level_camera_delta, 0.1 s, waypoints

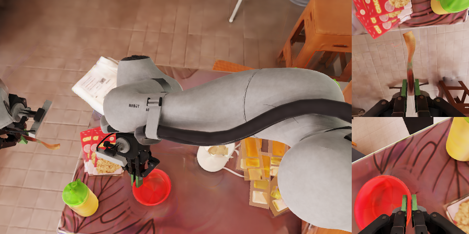R -107 808 257, -4 80 -60, -89 24 38, 5. L -377 667 324, -1 100 0, -18 0 -98, 9. Camera 849, 0 87 50, 100 0 0

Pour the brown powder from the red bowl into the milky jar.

R493502504499499505495 L500500501500500501491
